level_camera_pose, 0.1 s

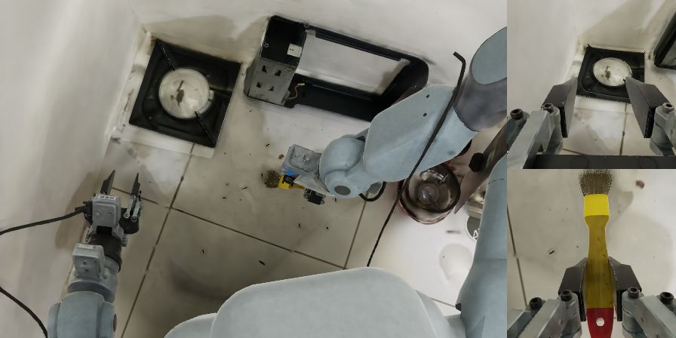R 115 1343 221, -13 99 5, 33 0 94, 18. L -233 1166 210, 9 50 86, 99 0 -10, 42. Camera 1459, 0 98 19, 100 0 0
R529836305487599505533500594018 L442792302509550586599500490042

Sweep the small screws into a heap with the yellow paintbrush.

R534836302486599505530500595000
